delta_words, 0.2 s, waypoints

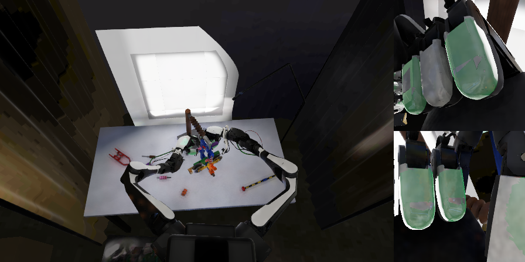R 39 1125 659, -85 18 -50, 50 -6 -87, 12, tips 45 96 71, 49 57 76, 24 79 11, 36 79 -5, 51 78 -21. L 17 1194 702, 97 20 15, -12 -16 98, 28, tips 21 -103 67, 22 -46 71, 16 -78 7, 32 -76 -5, 50 -74 -17. Camera 1306, 0 83 56, 100 0 0

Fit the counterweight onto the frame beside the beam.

R up 4 away 3 tipaway 0 close 12t500500500i500499501 L right 0 tipright 1 close 12t500500500
